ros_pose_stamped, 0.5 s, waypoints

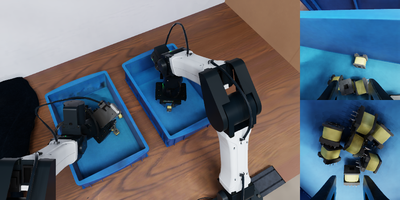R 379 -268 43, 2 0 -100, -49 -87 -1, 25. L 419 -54 55, 39 -68 -61, -92 -28 -27, 32. Camera -16 12 834, 47 -24 -85, -46 -89 0
right_pose: {position: {x: 0.3790, y: -0.2683, z: 0.0432}, orientation: {x: -0.967, y: 0.255, z: -0.010, w: 0.003}}
right_gripper: {position: 0.0251}
left_pose: {position: {x: 0.4194, y: -0.0541, z: 0.0548}, orientation: {x: 0.686, y: -0.579, z: 0.413, w: 0.149}}
left_gripper: {position: 0.0319}

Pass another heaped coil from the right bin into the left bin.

right_pose: {position: {x: 0.3741, y: -0.2673, z: 0.0299}, orientation: {x: -0.967, y: 0.255, z: 0.006, w: -0.001}}
right_gripper: {position: 0.0245}
left_pose: {position: {x: 0.4180, y: -0.0534, z: 0.0531}, orientation: {x: 0.688, y: -0.579, z: 0.411, w: 0.150}}
left_gripper: {position: 0.0315}
